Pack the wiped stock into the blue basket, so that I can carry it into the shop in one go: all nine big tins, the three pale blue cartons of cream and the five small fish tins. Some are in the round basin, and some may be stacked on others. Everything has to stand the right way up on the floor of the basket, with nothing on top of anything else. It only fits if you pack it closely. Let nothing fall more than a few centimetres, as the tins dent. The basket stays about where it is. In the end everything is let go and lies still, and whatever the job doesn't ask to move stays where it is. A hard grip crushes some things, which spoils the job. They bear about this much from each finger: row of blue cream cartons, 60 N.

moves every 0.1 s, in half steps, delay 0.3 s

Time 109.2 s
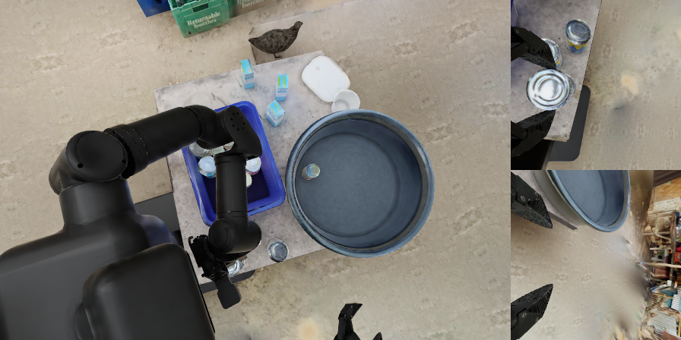C582 R595727170569559542553499415094e467687145 L483737203515594470412499453072e479667298

L498478567499498497490
L499480568501496498490
L498484570e467456567
L499486568e460452567
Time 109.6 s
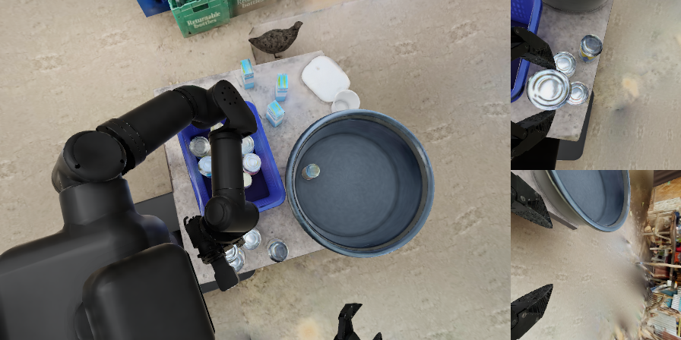C582 R595727170569559542553499415094e467687145 L482730216516594470413499451072e475662311

L502490572499496497490
L499492573
L496494573
L496496571501498498490
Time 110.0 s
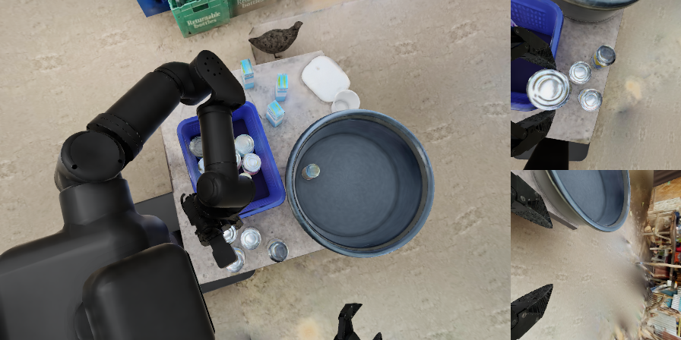C582 R595727170569559542553499415094e467687145 L480728229516594470414499450072e467654323

L497496572501496498490
L497498572
L497500572501496498490
L497500572
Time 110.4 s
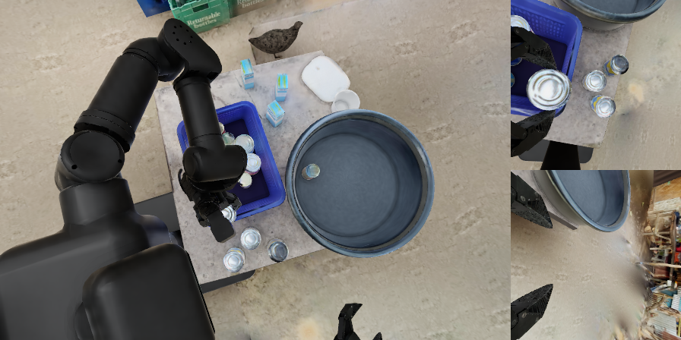C582 R595727170569559542553499415094e467687145 L479727244517594470414499448072e453645334

L495498542
L496500536501496498490
L499502535
L497504546
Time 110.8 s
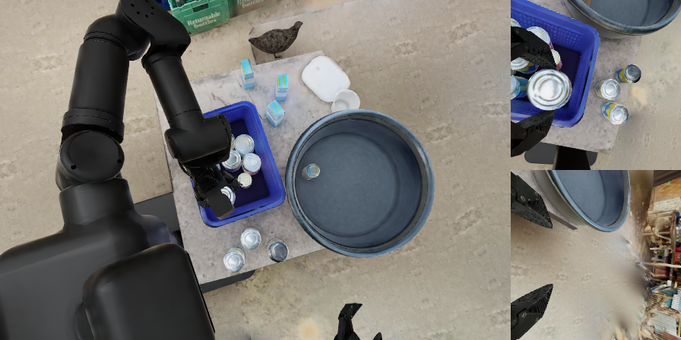C582 R595727170569559542553499415094e467687145 L478728258517594471415499447072e437635341

L497500524
L500502519
L504504517
L502506520500498500490
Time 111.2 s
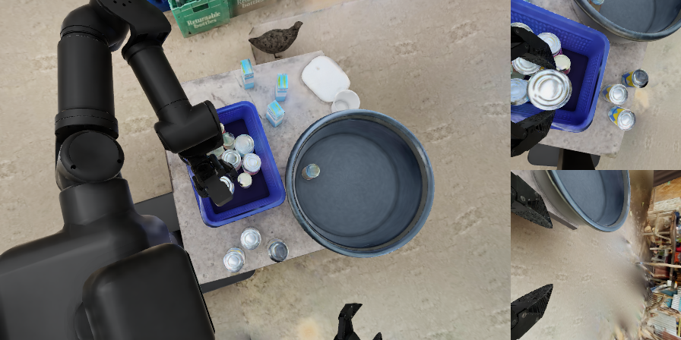C582 R595727170569559542553499415094e467687145 L477729265518594472416499446072e429629342

L499504516
L499502513
L500502512
L501504510
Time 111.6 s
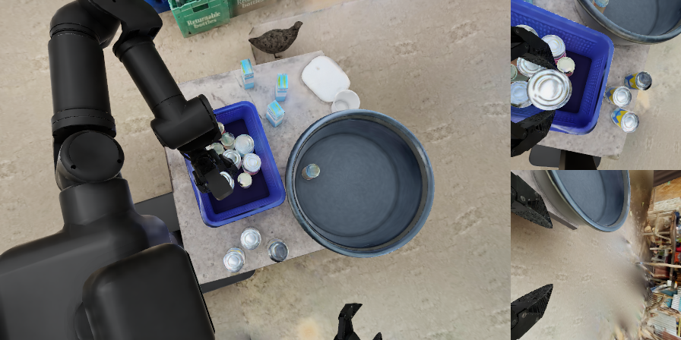C582 R595727170569559542553499415094e467687145 L477730268518594471416499445072e425627342

L502504511499498497490
L501502510
L498502506
hold
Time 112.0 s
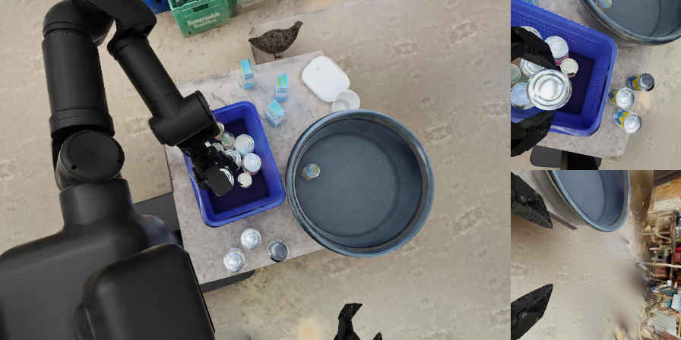C582 R595727170569559542553499415094e467687145 L476730270518594471416499445072e422625342

hold
hold
L503498499
hold
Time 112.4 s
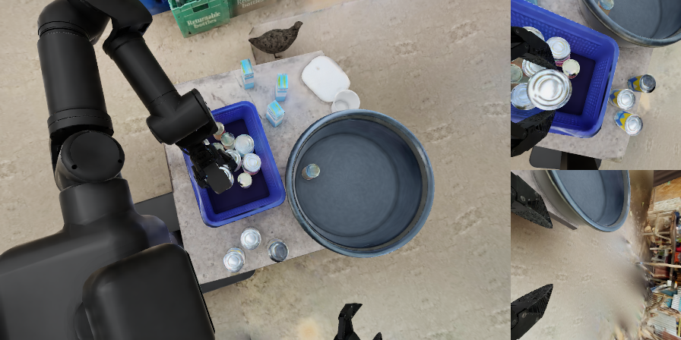C582 R595727170569559542553499415094e467687145 L476731272519594471417500444072e421624342

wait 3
L503526499
L503554499
L494572498
L490574496
L494572501
L496566502
L496546502
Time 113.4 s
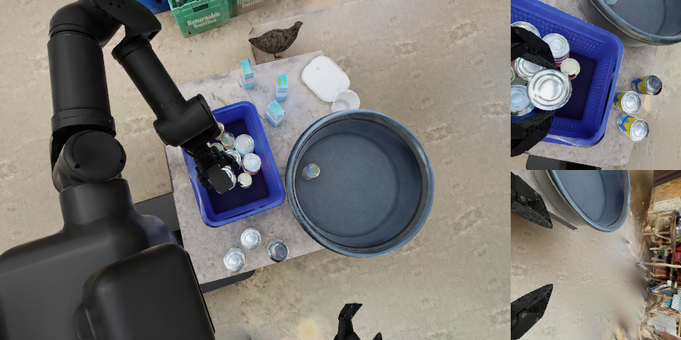C582 R595727170569559542553499415094e467687145 L477741272520594471417501444072e424629341

L497536501
L502534501
L501534503
L500524500
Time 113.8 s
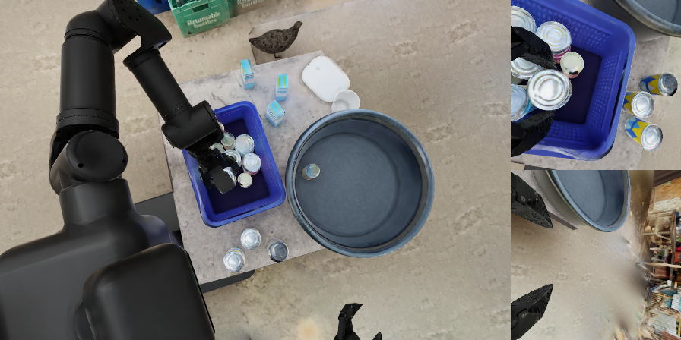C582 R595727170569559542553499415094e467687145 L477752273519594471417500444072e428635341

L498518499
L499516497
L498516499
L498514499
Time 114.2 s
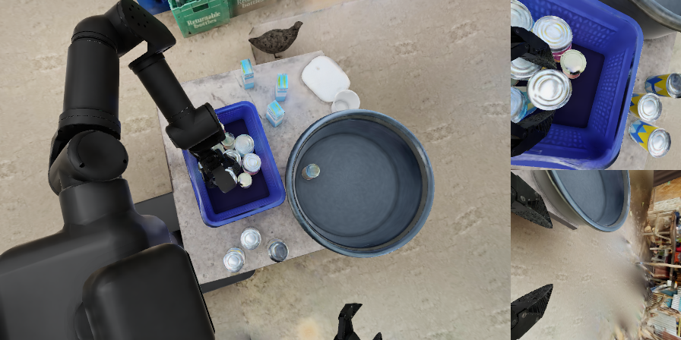C582 R595727170569559542553499415094e467687145 L478757273519594471417500444072e429637340

L499512497
L499512497
L499512497
L498510499502500501515
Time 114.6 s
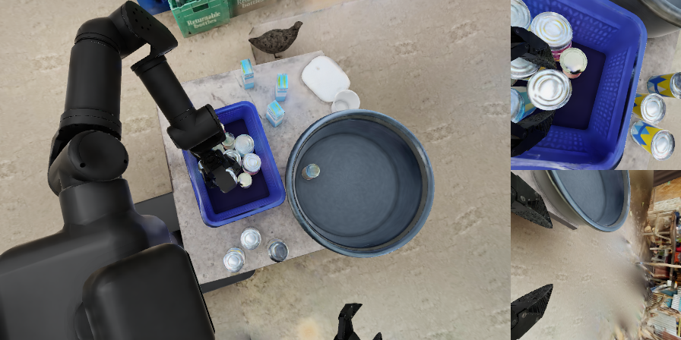C582 R595727170569559542553499415094e467687145 L477760274519594471417500444072e430639340

L499506497502500501515
L499504497499500502513
L497502501499500502507
hold
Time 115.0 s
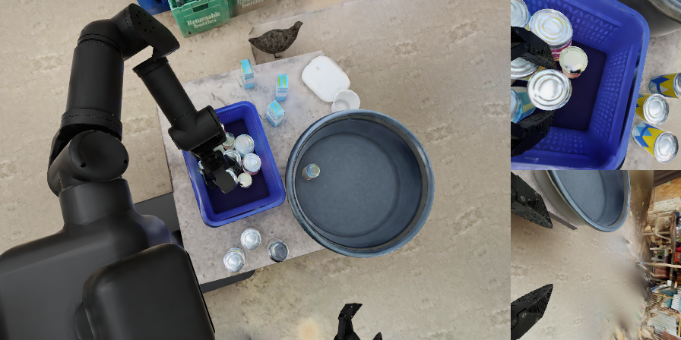C582 R595727170569559542553499415094e467687145 L478761273519594472417500444075e431640339

L498502503
L498502503
L498502503
hold
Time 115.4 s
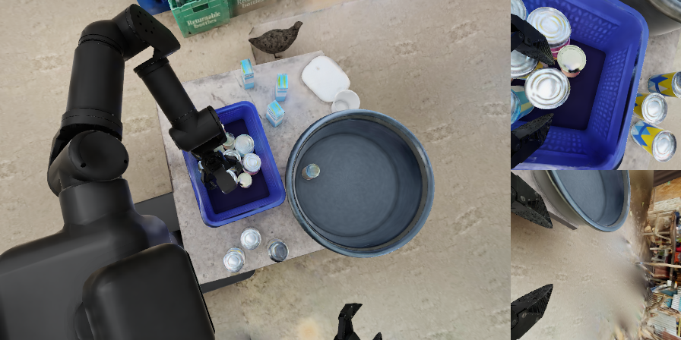C582 R595727170569559542553499415094e467687145 L478762273519594471417499444086e431640339

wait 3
L500492500
L500480500
L501460498
L504448498
L514448478501504498500
L521452459499506497500
L531464439498510496510
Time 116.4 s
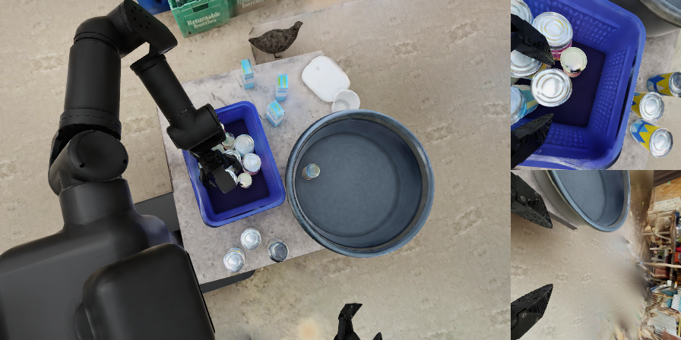C582 R595727170569559542553499415094e467687145 L477757273518594471417499444086e430638340

L532478435499510497510
L533486429499510497508
L532490430498510499500
L532494430498510499500
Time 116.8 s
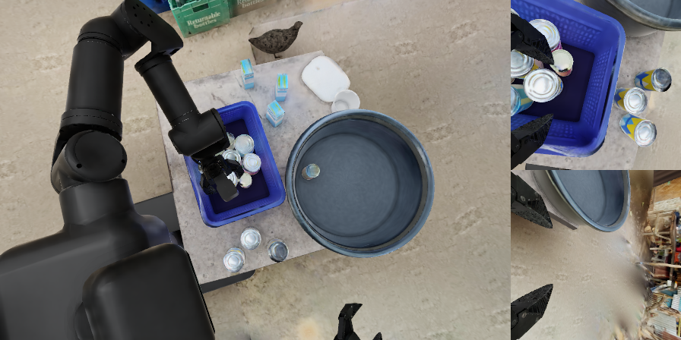C582 R595727170569559542553499415094e467687145 L480749266517594471415499448089e434639339

L533496433499510497500
L531498432499510497500
L529500431498510499500
L528502430498510499500
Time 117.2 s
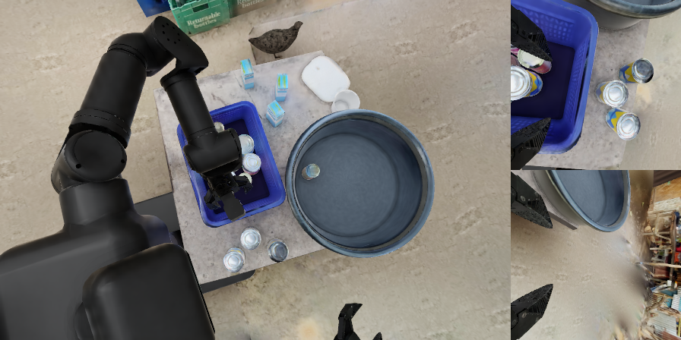C582 R595727170569559542553499415094e467687145 L485748253515594470412499453096e447647335

L528504433498510499500
L527506432500508500500
L526508433500508500500
L516504456498506499500e539510468
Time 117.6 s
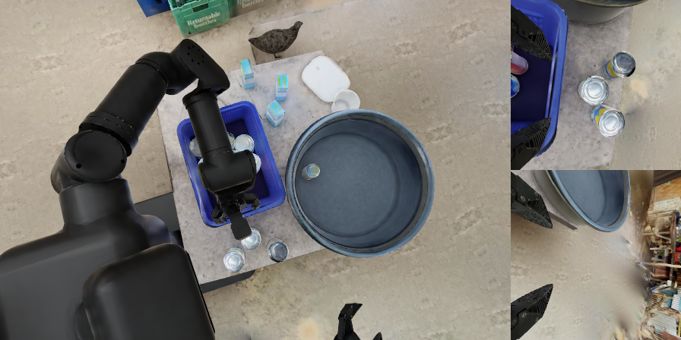C582 R595727170569559542553499415094e467687145 L491748240514594469409500459096e459655327

L512508465500506500500e533504474
L518512464
L518510457498506499500
L507508474
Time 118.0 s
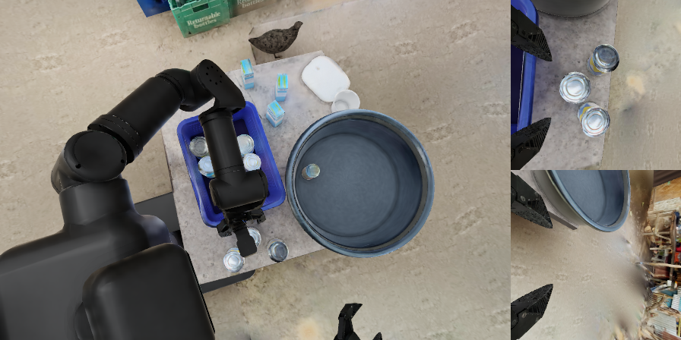C582 R595727170569559542553499415094e467687145 L495750230512594468407500464096e468659319

L505510482
L506514483500504500500
L503514481
L502510485
